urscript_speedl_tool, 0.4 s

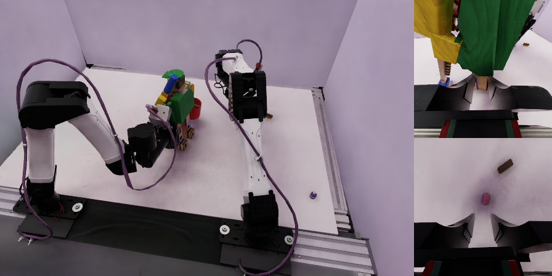R 134 679 855, 51 83 22, 36 3 -93, 43. L -110 625 667, 34 2 94, 94 0 -34, 32. Camera 727, 0 71 70, 100 0 0

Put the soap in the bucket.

speedl(in_tool([-0.002, 0.001, 0.000, 0.01, 0.00, 0.01]), a=5) # right
rq_move(138) # right
speedl(in_tool([-0.001, 0.000, 0.000, 0.00, 0.00, 0.00]), a=5) # left
rq_move(201) # left
